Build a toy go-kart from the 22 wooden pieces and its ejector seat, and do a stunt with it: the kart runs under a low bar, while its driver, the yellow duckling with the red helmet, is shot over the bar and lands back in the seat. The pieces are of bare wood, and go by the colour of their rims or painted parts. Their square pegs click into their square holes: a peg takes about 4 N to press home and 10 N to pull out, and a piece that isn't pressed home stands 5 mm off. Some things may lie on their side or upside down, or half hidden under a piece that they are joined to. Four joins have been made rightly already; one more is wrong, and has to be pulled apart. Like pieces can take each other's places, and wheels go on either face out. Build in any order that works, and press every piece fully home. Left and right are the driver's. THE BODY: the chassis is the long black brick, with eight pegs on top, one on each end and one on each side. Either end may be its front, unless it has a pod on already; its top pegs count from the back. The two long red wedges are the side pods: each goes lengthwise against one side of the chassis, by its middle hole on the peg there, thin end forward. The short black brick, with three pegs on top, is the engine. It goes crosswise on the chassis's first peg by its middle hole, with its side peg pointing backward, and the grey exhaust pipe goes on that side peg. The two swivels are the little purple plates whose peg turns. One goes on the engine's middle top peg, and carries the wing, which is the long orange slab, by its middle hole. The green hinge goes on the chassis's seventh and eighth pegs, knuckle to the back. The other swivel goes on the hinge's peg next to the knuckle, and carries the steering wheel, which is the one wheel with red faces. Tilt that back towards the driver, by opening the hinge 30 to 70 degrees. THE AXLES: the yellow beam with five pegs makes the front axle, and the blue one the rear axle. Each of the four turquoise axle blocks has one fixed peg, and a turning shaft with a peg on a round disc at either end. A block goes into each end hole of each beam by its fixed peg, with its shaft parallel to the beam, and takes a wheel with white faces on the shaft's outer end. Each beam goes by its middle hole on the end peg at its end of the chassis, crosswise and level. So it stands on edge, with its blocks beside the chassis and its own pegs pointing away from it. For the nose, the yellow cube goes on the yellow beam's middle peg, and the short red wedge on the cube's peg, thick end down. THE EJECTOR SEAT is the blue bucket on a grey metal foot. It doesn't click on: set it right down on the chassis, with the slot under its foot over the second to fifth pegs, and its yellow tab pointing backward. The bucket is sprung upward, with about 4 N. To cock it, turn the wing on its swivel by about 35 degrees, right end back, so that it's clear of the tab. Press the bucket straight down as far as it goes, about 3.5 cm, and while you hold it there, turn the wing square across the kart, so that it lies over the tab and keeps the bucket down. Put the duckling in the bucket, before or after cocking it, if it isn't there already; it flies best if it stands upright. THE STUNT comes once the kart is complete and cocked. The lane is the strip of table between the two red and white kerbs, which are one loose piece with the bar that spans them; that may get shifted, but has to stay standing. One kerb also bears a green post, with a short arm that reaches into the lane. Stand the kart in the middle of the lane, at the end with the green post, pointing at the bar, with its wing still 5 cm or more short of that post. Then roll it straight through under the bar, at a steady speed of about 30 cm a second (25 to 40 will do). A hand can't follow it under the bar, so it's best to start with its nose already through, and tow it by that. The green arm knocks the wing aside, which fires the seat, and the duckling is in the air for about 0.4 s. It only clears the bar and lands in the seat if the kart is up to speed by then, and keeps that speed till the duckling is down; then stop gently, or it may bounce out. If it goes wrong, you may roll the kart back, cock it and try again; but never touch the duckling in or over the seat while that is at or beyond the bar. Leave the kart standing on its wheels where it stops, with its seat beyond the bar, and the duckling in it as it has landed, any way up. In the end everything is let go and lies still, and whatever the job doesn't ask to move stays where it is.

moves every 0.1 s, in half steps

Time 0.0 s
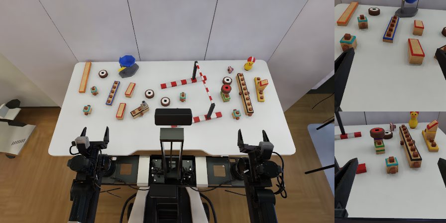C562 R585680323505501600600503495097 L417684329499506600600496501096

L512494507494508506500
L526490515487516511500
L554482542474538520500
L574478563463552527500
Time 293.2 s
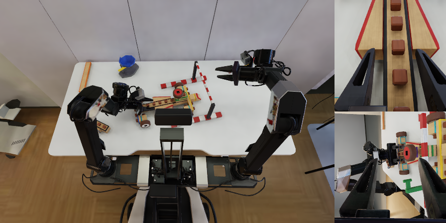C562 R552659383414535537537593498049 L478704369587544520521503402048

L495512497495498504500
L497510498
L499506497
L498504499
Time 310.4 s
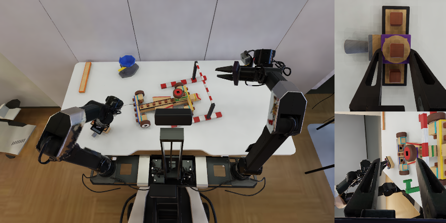C562 R552658383414535538537593498043 L412704341454585524545500589030

L504512493495502497490
L502504497498502499490
L499498502502500501490
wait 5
L499484502
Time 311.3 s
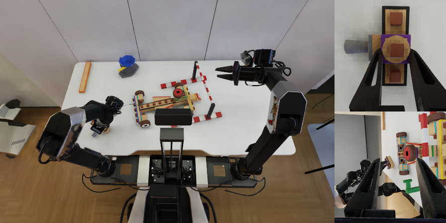C562 R552658383414535538537593498043 L412704341453585523546500589031

L500468500
L525446517503514499490
L550430532503526499490
L586442551502544497490
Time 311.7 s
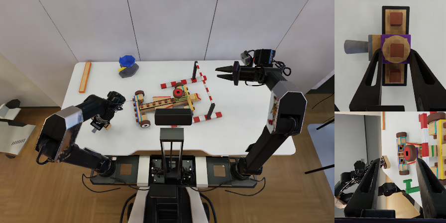C562 R552658383414535538537593498043 L417694344456585528555501583031

L606462561501554498490
L618476559500558500490
L622480557499558502490
L625480556500556500490
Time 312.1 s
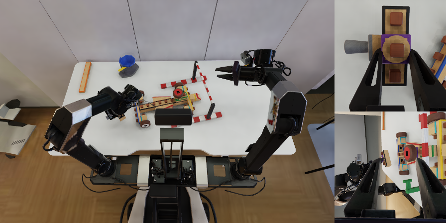C562 R552658383414535538537593498043 L439689355469585543583502556031

L624480553500556500490
L619482546502552501490
L615486541503550499490
L575506526503532499490
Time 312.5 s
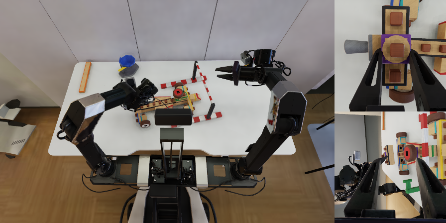C562 R552658383414535538537593498043 L460686364485584552597502524031

L535524512501512498490
L507522500
L502508497
L503498499
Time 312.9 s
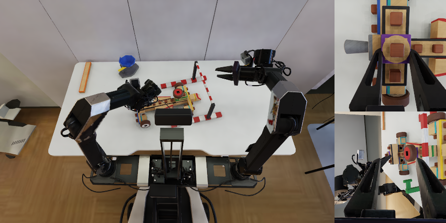C562 R552658383414535538537593498043 L462689365486584552598503522031

L504498500
L503498499
L503498499
L503498499
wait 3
L505494499500498496490
L508490498500496493490
L507494500
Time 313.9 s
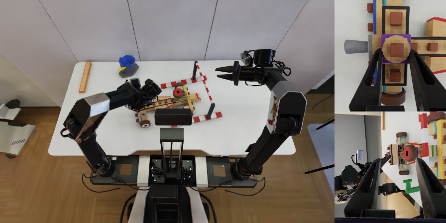C562 R552658383414535538537593498043 L464689364488585552598500522031

L503502499
L500506500
hold
hold
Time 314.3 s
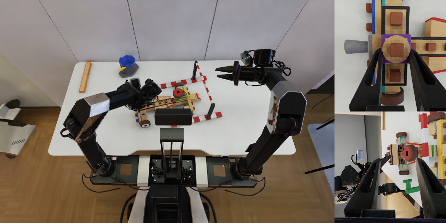C562 R552658383414535538537593498043 L464689364489585552598500522031

hold
L497508498
L495512497
L495510497
L497508498
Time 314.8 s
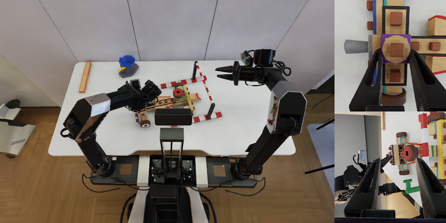C562 R552658383414535538537593498043 L463691364488585551598500522031

L498508499
L498508499
L498508499
L498504499
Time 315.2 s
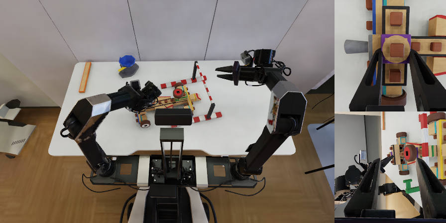C562 R552658383414535538537593498043 L463692364488585552598500522031

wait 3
L498506496496500502490
L497510493
L495514492493500503490
L494518490491502504490
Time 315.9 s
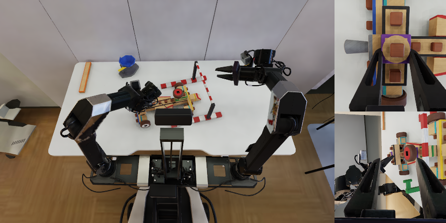C562 R552658383414535538537593498043 L463692364488585552597500522031

L493522489491504504490
L492528486490504506490
L492528486490500506490
L494524487490494506490
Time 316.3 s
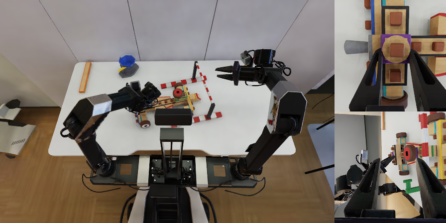C562 R552658383414535538537593498043 L463693364489585551597500522031

L493520489492498505490
L493518491492502505490
L496512495495502504490
L498506499499500502490
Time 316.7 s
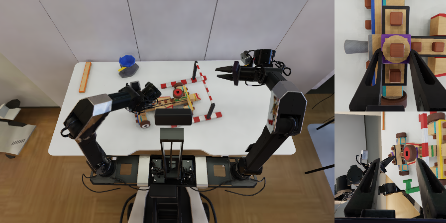C562 R552658383414535538537593498043 L463693364488585551597500523031

L499498502502500501490
L500496504503500499490
L500498504
L500498504
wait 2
L500500504
L498500508500502500490
L496498514500504500490
L496498519
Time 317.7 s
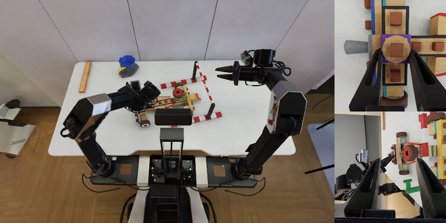C562 R552658383414535538537593498043 L463693364490586551598500520031

L495500516502502501490
L496500514
L497500510502500501518
L495500504500500500518
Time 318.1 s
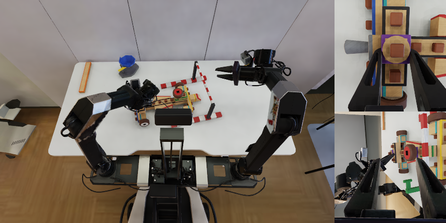C562 R552658383414535538537593498043 L463693367490585552598500519039

L497500505500500500516
L497500501
hold
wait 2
L500492496
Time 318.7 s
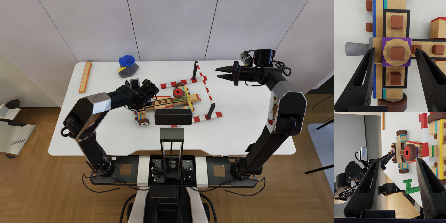C562 R552658383414535538537593498043 L462693367490585552598500519048

L502484489
L506470482
L507460476
L506470485
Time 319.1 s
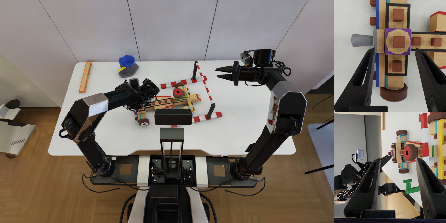C562 R552658383414535538537593498043 L463688364490586551598501519048

L504486493
L501496498
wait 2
L502484492
L504466489
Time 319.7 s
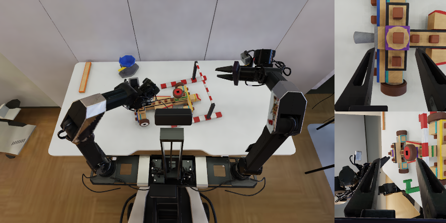C562 R552658383414535538537593498043 L463686363489586551598501519048

L472462511498502496500
L437468535492502493500
L400488559493496491500
L388504571494498490500
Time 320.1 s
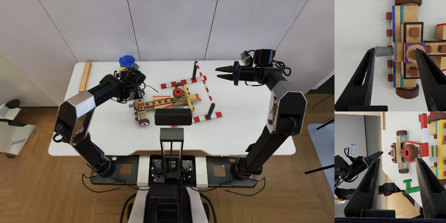C562 R552658383414535538537593498043 L451682370495588547599498514048

L378516572499498490500
L375518570501498491500
L373518564505500491500
L372516566509500493500
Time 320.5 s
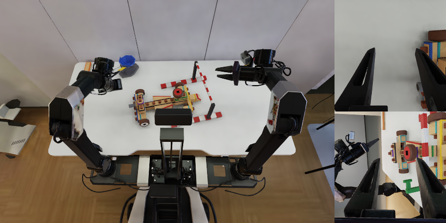C562 R552658383414535538537593498043 L429684384503587549599491510048

L368522561509500496500
L369520559513500498500
L367520555516500500500
L365518550517502503500
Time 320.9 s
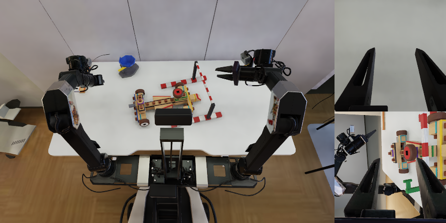C562 R552658383414535538537593498043 L405687395505582558599490504048

L363518546519502507500
L361516545520502510500
L371524540519500511500
L380532538518500513500
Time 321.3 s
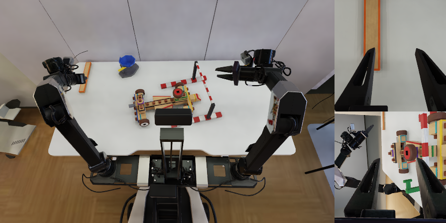C562 R552658383414535538537593498043 L381689403501572569600498500048

L430542528509500508500
L469546521
L497530512
L502516504
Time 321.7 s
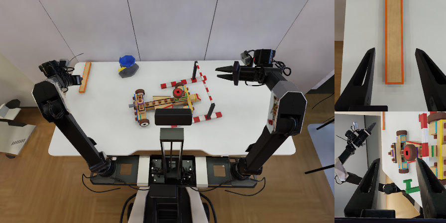C562 R552658383414535538537593498043 L374694407499571571600500501048

L502506501
hold
hold
L503504499
L503504499
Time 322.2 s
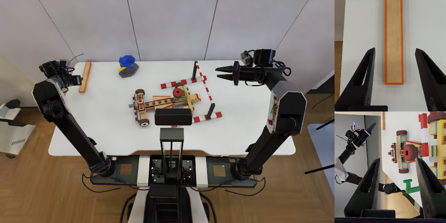C562 R552658383414535538537593498043 L374695407499570571600500501048

hold
hold
hold
L500520523
L501540545
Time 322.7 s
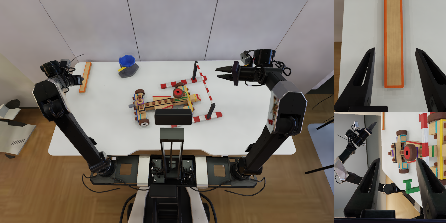C562 R552658383414535538537593498043 L374695408499570571600500501048

L503554553
L502542536
L499532530
L497526528
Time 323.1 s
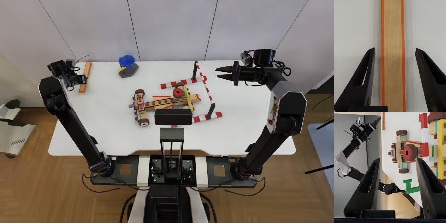C562 R552658383414535538537593498043 L374704416500571571600500500048

L497524528
L498524522
L499518518
L500512516
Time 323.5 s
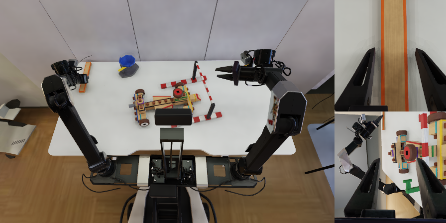C562 R552658383414535538537593498043 L374708420500571570600500500048

L500508512
L498506511
L497508512
L496510514
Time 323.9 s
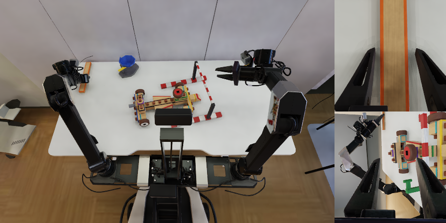C562 R552658383414535538537593498043 L374710422500571571600500500048

L497508512
L499504506500498500460
L500500504500498500460
L499498502502500501465
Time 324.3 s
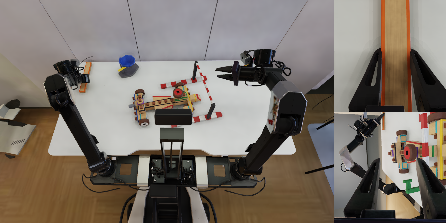C562 R552658383414535538537593498043 L374711423500571570600500501031

L499498502500500500469
L499496502500500500469
L499498502500500500469
hold
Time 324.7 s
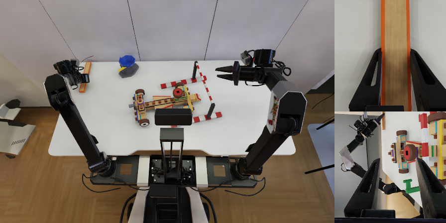C562 R552658383414535538537593498043 L374711423499571570600500501031

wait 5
L500480500
L500462500
L529432490498498499490
L562408479495496497490
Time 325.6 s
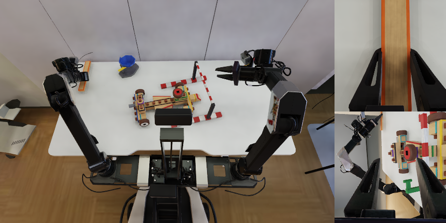C562 R552658383414535538537593498043 L377705421500574567600498503031

L603408464491496495490
L622416456493496496490
L632434443490496497490
L632444435488496500490
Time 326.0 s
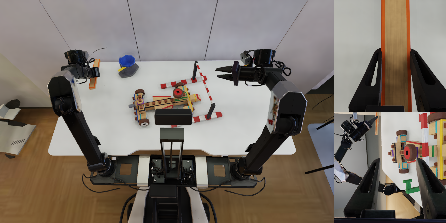C562 R552658383414535538537593498043 L396693414499578562600495508031

L629448428492496502490
L628450425496496502490
L627456420498496503490
L626462417500498504490
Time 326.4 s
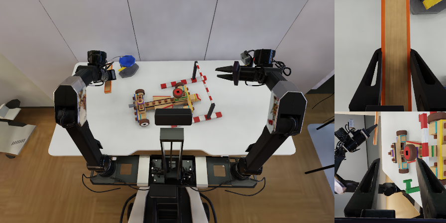C562 R552658383414535538537593498043 L423685399493581558599498515031

L624468413504498505490
L622472410506498506490
L620478404510500506490
L618484403513502505490
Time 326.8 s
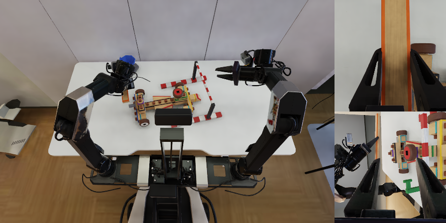C562 R552658383414535538537593498043 L446680382487578561598500521031

L611496403517504503490
L604504408517506503490
L566522439511506502490
L532534470503506502490
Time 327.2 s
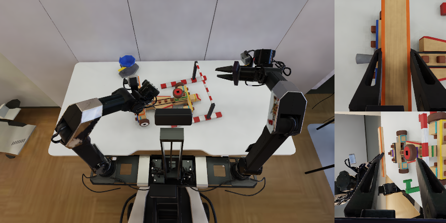C562 R552658383414535538537593498043 L462681368488572569598499518031

L502526492
L498512496
hold
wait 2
L501506498
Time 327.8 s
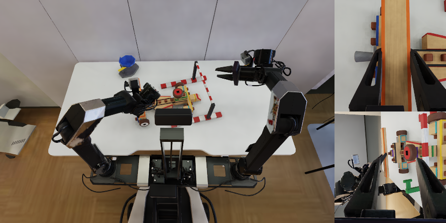C562 R552658383414535538537593498043 L462684367487571569598500519031

L502512497
L503514495
L500514496
L499512497
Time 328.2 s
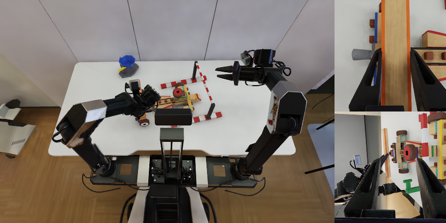C562 R552658383414535538537593498043 L463686367487571569598499519031

L498510499
L500508500
L500506500
L500504500
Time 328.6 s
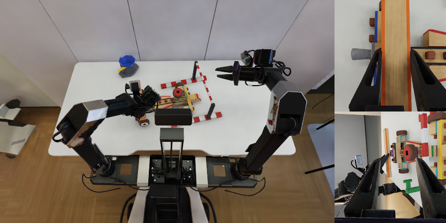C562 R552658383414535538537593498043 L463687367487571569598499519031

hold
hold
L499508497497500501490
L497516493495502504490
L496520491492502505490
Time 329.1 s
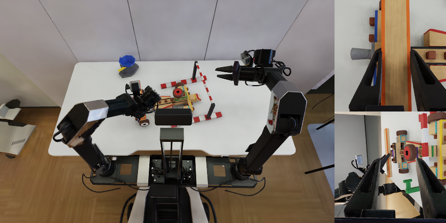C562 R552658383414535538537593498043 L463688367487571569598500519031

L496522488491502504490
L494528487490504506490
L492534486487506506490
L492532486487502506490
